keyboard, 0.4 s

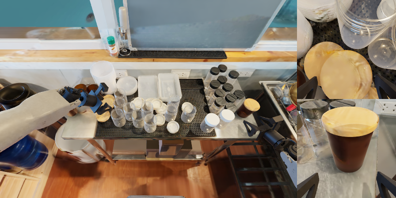R 533 684 335, -27 32 91, 96 0 28, 82. L -232 666 427, 44 82 37, 64 0 -77, 80. Base. Head 0 55. Camera 721, 0 82 57, 100 0 0

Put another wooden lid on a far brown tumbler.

R> d3 r15 s13 i1 z2 L> d2 f5 w1 x1
